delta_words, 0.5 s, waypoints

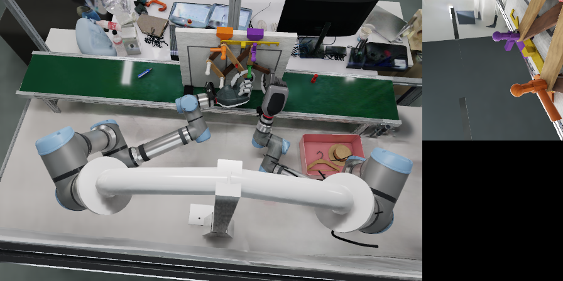R 279 1213 888, -45 -23 87, 44 -90 -1, 40, tips -34 101 203, -33 157 204, -24 122 123, -46 121 109, -64 115 91. L 186 1171 862, 36 -63 69, 90 42 -8, 14, tips 40 114 192, 37 144 194, 26 121 119, 47 120 105, 66 113 87. Camera 1623, 0 92 40, 100 0 0

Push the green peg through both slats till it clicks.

R right 20 down 10 near 38 open 8t500500500i500500500m500500500l500500500 L down 1 near 2 tipaway 0 close 14t500500500
